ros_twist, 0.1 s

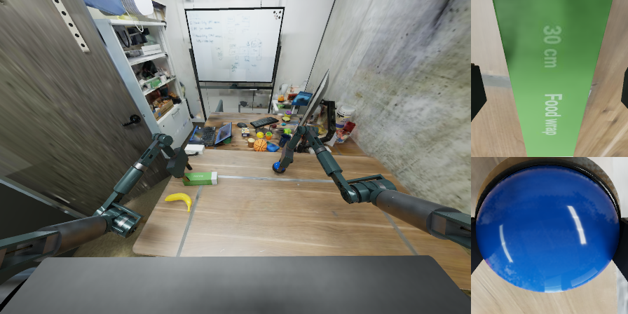R 686 -292 66, 5 13 -99, -94 35 -1, 74. L 606 290 85, 2 -24 -97, 100 5 1, 80. Base. Camera 106 0 721, 71 0 -70, 0 -100 -1

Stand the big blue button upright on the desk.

right_twist: {linear: {x: 0.000, y: -0.007, z: -0.051}, angular: {x: 0.00, y: 0.00, z: 0.00}}
right_gripper: {position: 0.033}
left_twist: {linear: {x: -0.009, y: 0.001, z: -0.051}, angular: {x: 0.07, y: 0.07, z: 0.00}}
left_gripper: {position: 0.080}
cmd_vel: {linear: {x: 0.000, y: 0.000}, angular: {z: 0.00}}
